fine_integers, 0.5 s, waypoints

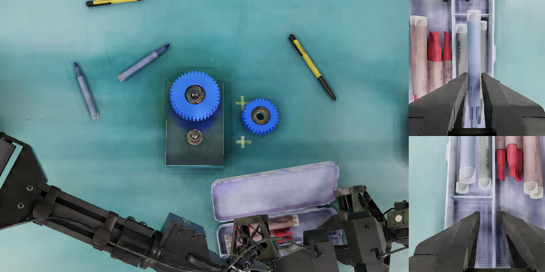R -173 -204 16, -13 67 -73, 98 19 -1, 16. L -206 -120 55, 6 -42 -91, -99 -16 1, 10. Camera -160 5 804, 21 -2 -98, 0 -100 2
-17341,-20366,1629,-15930,-19176,-6184,1620,-20629,-11999,5451,21475,-18198,4656,990

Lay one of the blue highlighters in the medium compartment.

-17050,-20457,1318,-16095,-19194,-6141,1591,-20531,-11466,2914,21653,-18460,4553,0
